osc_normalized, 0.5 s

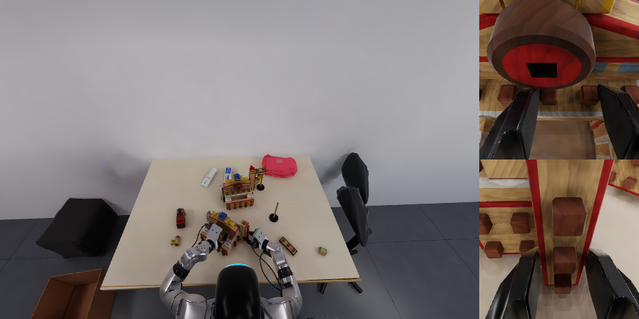R 333 -39 39, 49 83 -27, 86 -51 0, 31. L 323 78 94, 75 -43 -51, -50 -87 -1, 45. Camera -61 -8 1004, 70 1 -72, 2 -100 1

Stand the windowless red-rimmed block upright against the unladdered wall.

[0.015, 0.089, 0.063, 0.061, -0.045, 0.033, 1.00, -0.039, -0.031, -0.034, -0.018, 0.045, -0.027, 1.00]
